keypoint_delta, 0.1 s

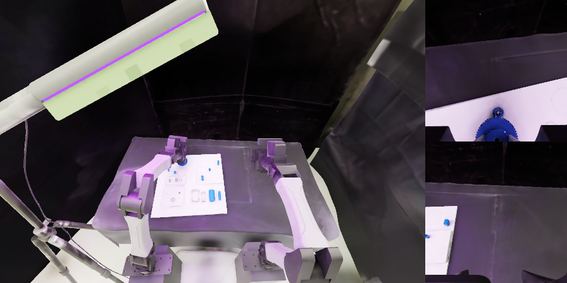R 231 657 445, -2 66 75, 100 1 2, 74. L -178 814 597, 12 70 70, 99 0 -16, 30. Camera 882, 1 74 68, 100 -1 0

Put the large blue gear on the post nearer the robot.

R500500500 L500514502492507494506507492
